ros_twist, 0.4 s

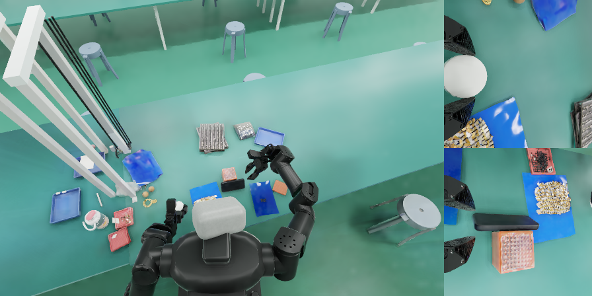R 515 -182 125, -17 50 -85, 98 19 -9, 40. L 352 246 55, 71 0 -71, 0 -100 0, 63. Camera -81 -15 1375, 54 -1 -84, -1 -100 0

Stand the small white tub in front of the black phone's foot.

right_twist: {linear: {x: 0.000, y: 0.000, z: 0.000}, angular: {x: 0.00, y: 0.00, z: 0.00}}
right_gripper: {position: 0.040}
left_twist: {linear: {x: 0.040, y: -0.092, z: -0.006}, angular: {x: -0.14, y: -0.04, z: -0.02}}
left_gripper: {position: 0.023}
